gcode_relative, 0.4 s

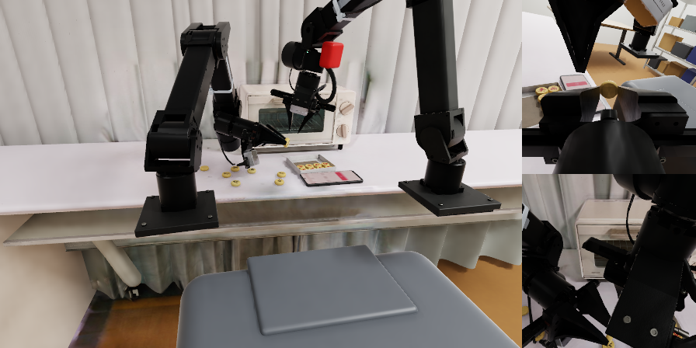R 306 -36 138, 3 22 -97, -34 -91 -22, 22. L 277 1 112, -52 -84 -17, -85 48 24, 24. Camera -470 174 352, 91 -14 -40, -15 -99 0

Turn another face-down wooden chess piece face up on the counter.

T1 G91 G1 X-10.8 Y11.0 Z14.8 A0.6 B5.5 C-5.2 S22.5
T2 G91 G1 X0.0 Y0.0 Z0.0 A0.0 B0.0 C0.0 S13.9
